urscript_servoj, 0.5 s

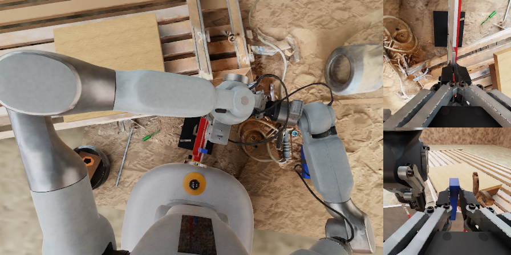R joints -44 46 7 100 35 -9 -62, 422 -28 502, 11 97 -20, 99 -11 1, 14. L joints 127 78 -93 -103 -11 -11 67, 363 -19 446, 1 6 -100, 10 99 6, 4. Camera 258 37 1233, 8 1 -100, 13 -99 0
servoj([-0.7614, 0.8030, 0.1248, 1.7459, 0.6050, -0.1653, -1.0826]) # right
rq_move(216) # right
servoj([2.2191, 1.3538, -1.6176, -1.7994, -0.1939, -0.1945, 1.1758]) # left
rq_move(244) # left

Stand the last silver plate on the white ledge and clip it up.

servoj([-0.7652, 0.8151, 0.1008, 1.7060, 0.5841, -0.1304, -1.0954]) # right
rq_move(255) # right
servoj([2.2199, 1.3522, -1.6147, -1.7995, -0.1935, -0.1948, 1.1769]) # left
rq_move(255) # left
